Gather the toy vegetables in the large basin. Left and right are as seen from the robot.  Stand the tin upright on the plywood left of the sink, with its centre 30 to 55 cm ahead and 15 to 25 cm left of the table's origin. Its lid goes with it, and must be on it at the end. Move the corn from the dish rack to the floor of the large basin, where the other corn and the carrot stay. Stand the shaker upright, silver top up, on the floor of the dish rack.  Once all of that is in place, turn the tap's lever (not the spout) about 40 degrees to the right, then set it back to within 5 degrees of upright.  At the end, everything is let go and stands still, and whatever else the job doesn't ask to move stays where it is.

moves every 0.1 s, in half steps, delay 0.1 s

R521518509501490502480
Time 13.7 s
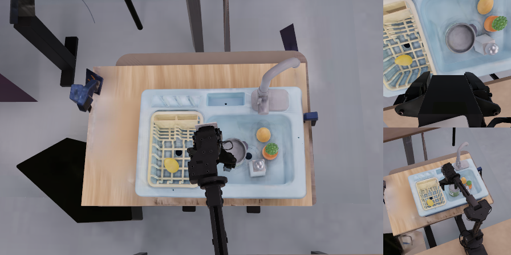C575 R492697281503600491403505523052

R540538515498482505479
R536534512495490504487
R542536515497488503500
R544538522502478506500
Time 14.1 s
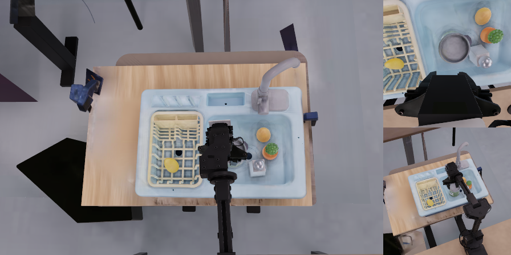C575 R498701284503600493401503511032

R537532514498486505500
R532526512498490505500
R526522514502486506500
R526522514502490506500
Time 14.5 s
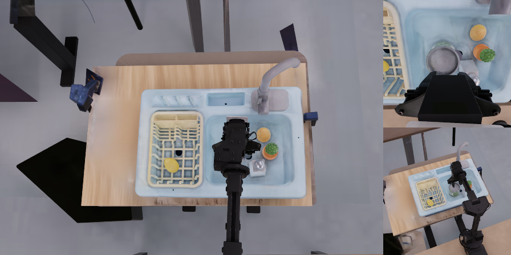C575 R505706288502600495400502496032

R521518511500492506500
R513512506500498504500
R510510503500498504500
R508508505500496504500
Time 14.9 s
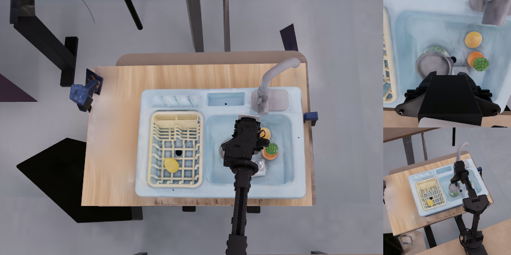C575 R509709290500600497401500490032

R509510507500496504500
R510510509501496504500
R509508507
R501502502501500502500
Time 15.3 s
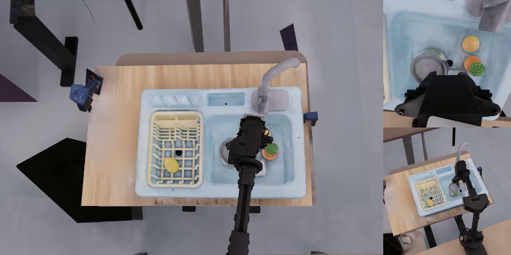C575 R511711291500600498401499485032

R494498500
R494498500
R494498500
R494498500
R494498500
R493500498
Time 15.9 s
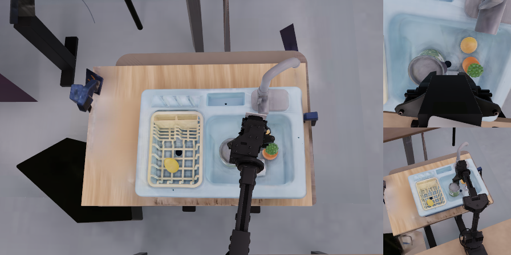C575 R512711292500600498401499485032

R495500498
R495500498
R495500498
R495500498
R493500498
R495500498
R496500500
R495500498
R484520497498496505500
R475538496498494505500
R476540494495494504500
R479536491493496505500
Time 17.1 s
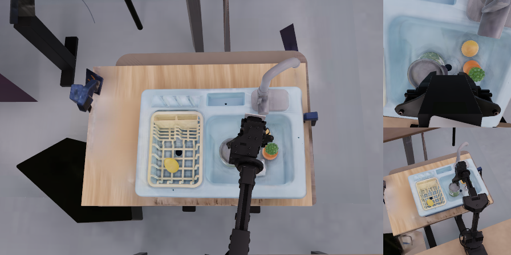C575 R511714292499600500401499484032

R486524492495500504500
R490518495
R492514496497500503469
R492512496497500503469
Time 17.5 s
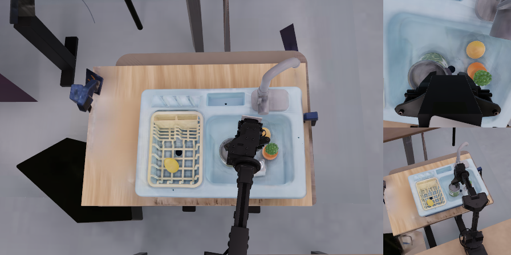C575 R509716292498600500402498482025

R493512494496500501482
R493512492494500502490
R493512494494500502490
R493514492494500502490
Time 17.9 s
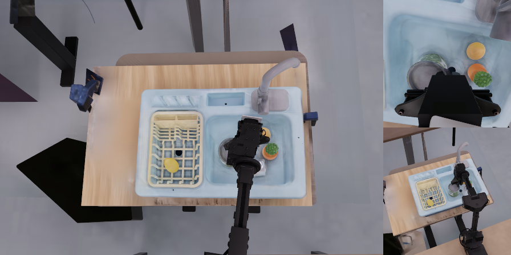C575 R510716292498600501402498482011

R492486495
R493458498499500503490
R493424498503500501490
R494400502
R496402500
R495418498
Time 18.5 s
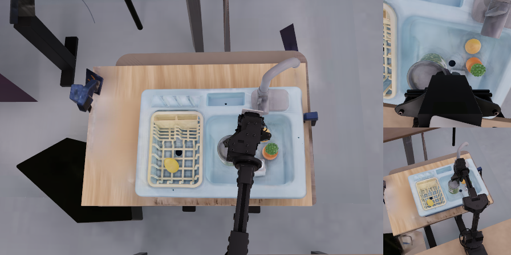C575 R509705292498600498402497482011

R499460496
R501488497501502502490
R499500496
R499500496
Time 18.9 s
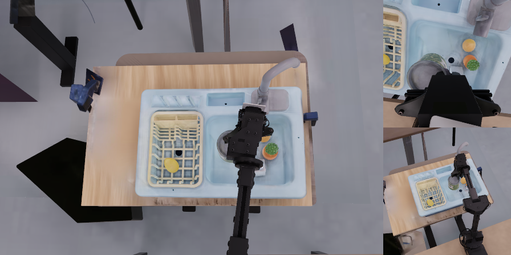C575 R509697293498600500402498482011

R497500497
R496498495
R494498496
R497498497
R497500497
R494500496
R494498496
R495498498
R497498497
R496498495
R496500495
R495500498
R497498497
R497500497
R466498493498492501490
R434498488496484501490
R443494491499486503490
R439494491498484501490
R430496490497480499490
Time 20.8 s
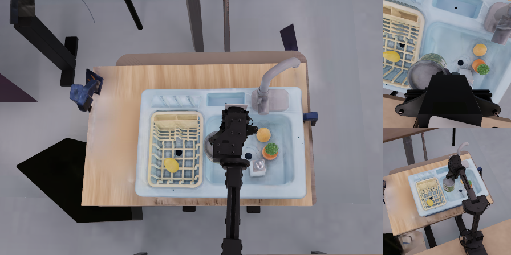C575 R501697293497600500404497473011

R432498489497480499490
R424500490497478499490
R423500492497476499490
R423502494496476500490
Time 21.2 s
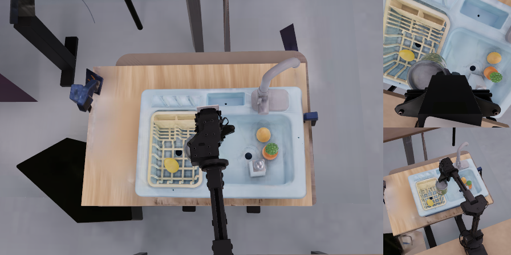C575 R489697292498600500408498461011

R423506494496478500490
R420502497496478500490
R419506496493478498490
R419506494495476498490
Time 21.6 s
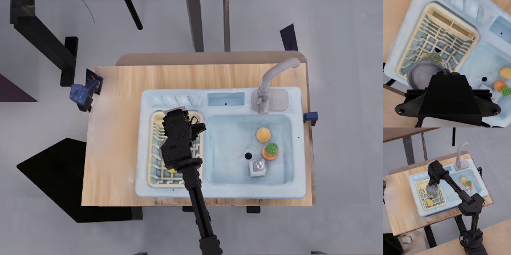C575 R474696292498600500415499448011

R420504491497476497490
R423502488496478500490
R423502488496478500490
R421502489497478497490
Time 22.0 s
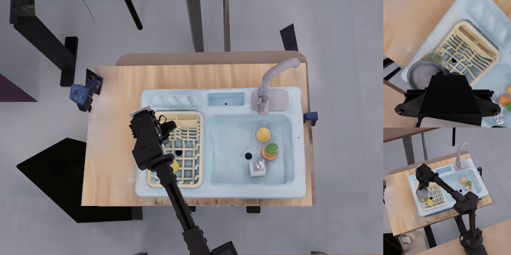C575 R460696291499600500424499435011

R423500488497478497490
R423504488495476498490
R421504489496474500490
R426508489495476498490
